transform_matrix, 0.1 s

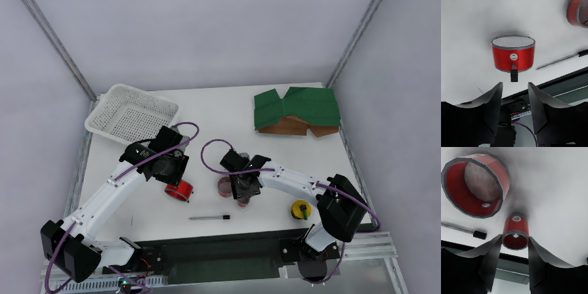R 195 -91 56, 18 6 -98, 17 -99 -3, 42. L 232 153 169, 30 -17 -94, -40 -92 4, 43. Camera -85 13 959, 48 -3 -88, -6 -100 0
right matrix: 0.970 0.169 0.177 0.195 0.161 -0.985 0.057 -0.091 0.184 -0.027 -0.983 0.056; gripper: 0.042
left matrix: 0.866 -0.401 0.297 0.232 -0.366 -0.915 -0.170 0.153 0.340 0.038 -0.940 0.169; gripper: 0.043

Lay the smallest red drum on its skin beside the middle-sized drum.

right matrix: 0.971 0.161 0.178 0.193 0.162 -0.987 0.010 -0.099 0.177 0.019 -0.984 0.052; gripper: 0.000
left matrix: 0.857 -0.411 0.310 0.235 -0.385 -0.911 -0.146 0.156 0.342 0.006 -0.940 0.174; gripper: 0.041
